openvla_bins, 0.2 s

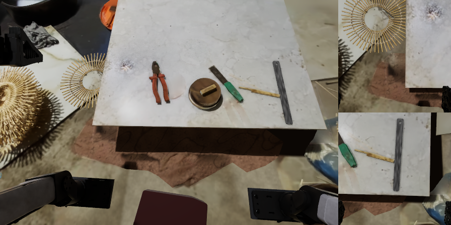R 387 -95 290, 5 -11 99, 100 0 -5, 92. L -324 -119 349, 4 -7 100, 100 0 -4, 92. Camera 703, -3 -36 -93

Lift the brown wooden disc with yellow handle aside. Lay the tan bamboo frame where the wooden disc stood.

116 127 141 126 118 103 233 126 135 149 133 135 103 233
